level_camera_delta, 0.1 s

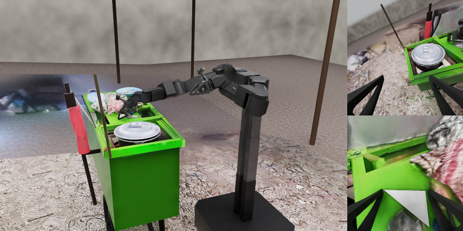R -347 689 1890, -65 76 2, 3 0 100, 99. L 110 453 1600, -87 37 -32, -20 31 93, 99. Camera 702, 0 34 94, 100 0 0

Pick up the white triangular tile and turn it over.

R497487495499499503501
